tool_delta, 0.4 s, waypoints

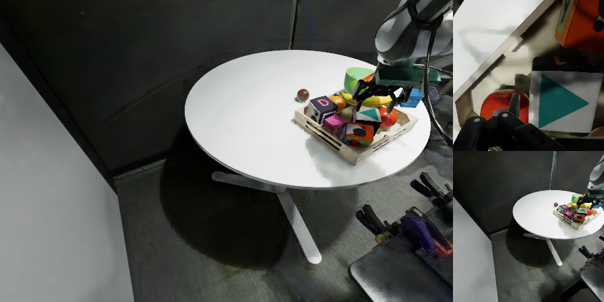R 446 472 609, 0 100 -2, -97 1 24, 88. Camera 571, -5 71 70, 100 8 0

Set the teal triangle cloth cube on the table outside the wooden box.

R499506508499498503501
